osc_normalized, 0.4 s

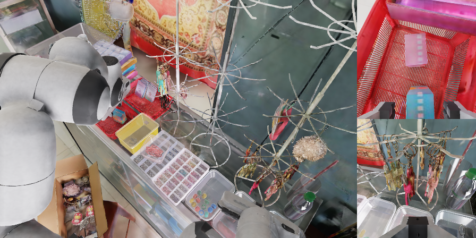R 470 -16 199, 68 18 -71, 24 -97 -1, 0. L 474 677 79, -4 13 -99, 96 28 0, 51. Camera 147 -3 888, 46 42 -78, 68 -74 0

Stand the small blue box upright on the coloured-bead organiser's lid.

[0.002, 0.074, -0.016, 0.010, -0.018, -0.027, 1.00, 0.002, -0.003, -0.001, 0.000, 0.000, 0.000, -0.31]
